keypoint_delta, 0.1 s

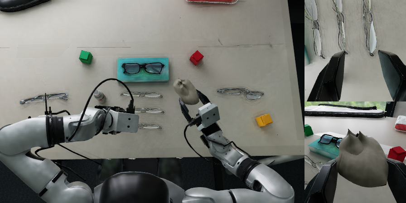R 120 746 154, -49 17 86, 87 1 49, 52. L -80 773 86, 36 93 11, -11 16 -98, 41. Camera 861, 1 98 18, 100 -1 0

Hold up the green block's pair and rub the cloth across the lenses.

R506501497521499515495498496 L501506487500499508497500499
